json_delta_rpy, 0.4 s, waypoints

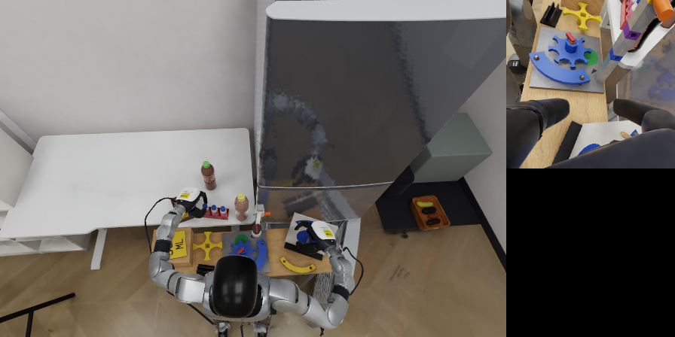R 262 -236 127, 13 74 -66, 96 7 27, 46, tips -19 92 191, -20 151 199, -18 100 111, -38 101 108, -57 105 101. L 400 182 84, 8 -54 -83, 99 -4 12, 21, tips 10 102 189, 12 139 193, 12 102 112, 31 108 109, 50 113 101. Camera -126 -32 1278, 53 0 -85, 4 -100 2

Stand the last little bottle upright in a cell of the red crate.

{"right": {"position": {"x": 0.0, "y": 0.2, "z": 0.0}, "grip": 0.48, "thumb": {"thumb_x": 0.0, "thumb_y": 0.8, "thumb_z": -0.3}, "index": {"index_x": 0.0, "index_y": -0.3, "index_z": -0.1}, "middle": {"middle_x": 0.0, "middle_y": 0.0, "middle_z": 0.1}, "little": {"little_x": 0.0, "little_y": 0.0, "little_z": -0.1}}, "left": {"position": {"x": -0.1, "y": -0.3, "z": 0.0}, "grip": 0.43, "thumb": {"thumb_x": 0.1, "thumb_y": -4.5, "thumb_z": 2.2}, "index": {"index_x": 0.0, "index_y": 8.6, "index_z": 3.3}, "little": {"little_x": 0.0, "little_y": 0.0, "little_z": -0.1}}}
